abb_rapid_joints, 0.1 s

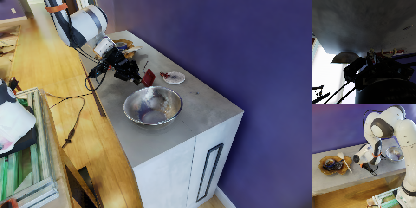R joints 39 32 -12 -136 -78 132 162, 451 49 48, 37 -70 -61, 87 49 -3, 20. Camera 199 -530 439, 38 67 -64, 84 -53 -6
MoveAbsJ [39.2,31.7,-12.1,-136.1,-77.6,132.3,162.2], vmax, fine, tool0;
g_MoveTo 20.3;

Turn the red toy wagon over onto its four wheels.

MoveAbsJ [47.8,36.8,-18.3,-134.3,-74.3,135.9,165.5], vmax, fine, tool0;
g_MoveTo 0.0;
